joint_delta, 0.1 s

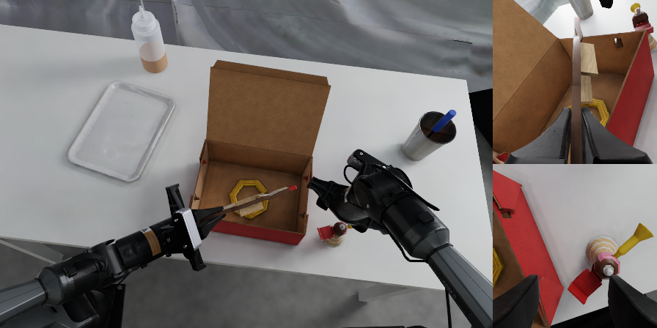R joints 21 84 -56 -4 59 56, 250 -168 147, 18 3 -98, -39 -92 -10, 53. L joints -46 65 -13 14 -25 17, 205 68 149, 61 -70 -37, -78 -43 -46, 7. Camera -2 14 851, 42 2 -91, 14 -99 5

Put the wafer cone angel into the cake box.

R510520511480513638501 L503499496510494471493
